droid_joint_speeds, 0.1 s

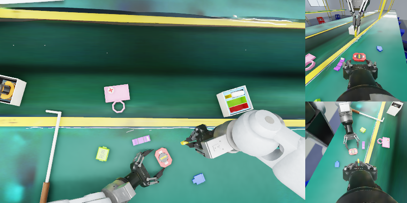R joints 17 38 -75 102 21 -20 -60, 395 -144 119, -10 33 -94, 94 33 2, 7. L joints 23 -44 73 -112 -57 13 -24, 328 -60 10, 40 -65 -65, -85 -52 0, 77. Camera 430 12 868, 13 -6 -99, 0 -100 6

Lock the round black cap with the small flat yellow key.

[0.06, 0.00, 0.00, -0.74, -0.01, 0.61, -0.27, 1.00, -0.15, 0.29, -0.09, -0.54, -0.29, 0.40, -0.20, 0.23]
